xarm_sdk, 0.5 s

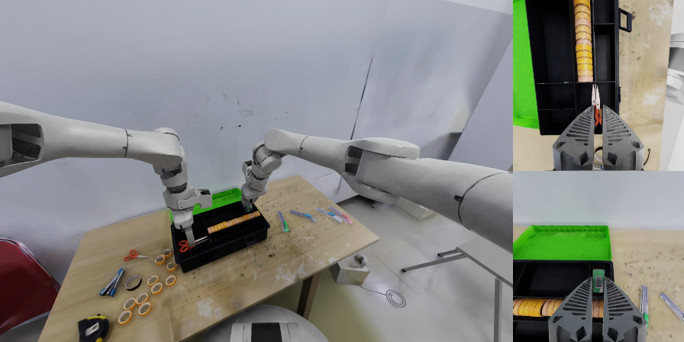R 542 62 123, 41 21 -89, 45 -89 -1, 23. L 353 265 103, 0 1 -100, -91 -41 -1, 16. Base. Camera -120 26 672, 87 0 -50, -1 -100 -1
right.set_servo_cartesian([541.9, 62.2, 122.9, -179.6, -27.1, 26.4])
right.set_gripper_position(165)
left.set_servo_cartesian([352.6, 265.4, 103.3, -179.6, 0.4, -65.7])
left.set_gripper_position(115)
base.move(0.0, 0.0, 0.0)

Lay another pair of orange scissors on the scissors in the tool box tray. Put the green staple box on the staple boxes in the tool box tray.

right.set_servo_cartesian([542.4, 62.1, 122.3, -179.8, -27.2, 26.4])
right.set_gripper_position(146)
left.set_servo_cartesian([352.2, 262.4, 103.2, -179.8, 0.1, -65.8])
left.set_gripper_position(99)
base.move(0.0, -0.1, 0.0)
